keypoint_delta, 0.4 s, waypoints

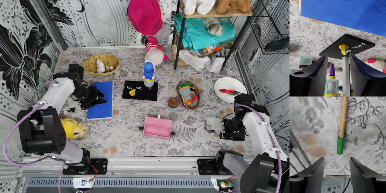R 385 797 245, -1 100 -2, 11 2 99, 39. L -239 750 424, 25 96 11, -44 1 90, 34. Camera 852, -3 86 50, 100 3 0

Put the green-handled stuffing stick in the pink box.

R500541504501501510504498501 L500500500498500504502500496
